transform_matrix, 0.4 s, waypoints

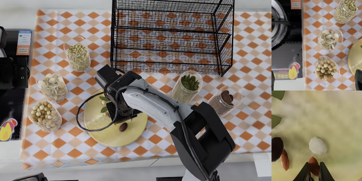R 237 -24 42, -2 -2 -100, 34 -94 1, 14. L 275 270 298, 44 -2 -90, 0 -100 2, 98. Camera -2 6 878, 37 -8 -93, -3 -100 7
right matrix: 0.940 0.341 -0.023 0.237 0.341 -0.940 -0.016 -0.024 -0.027 0.007 -1.000 0.042; gripper: 0.014
left matrix: 0.898 0.000 0.441 0.275 0.009 -1.000 -0.019 0.270 0.441 0.021 -0.897 0.298; gripper: 0.098

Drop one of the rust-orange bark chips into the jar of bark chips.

right matrix: 0.938 0.346 0.014 0.225 0.346 -0.938 -0.005 -0.089 0.012 0.010 -1.000 0.162; gripper: 0.008
left matrix: 0.897 0.000 0.441 0.275 0.009 -1.000 -0.019 0.270 0.441 0.021 -0.897 0.298
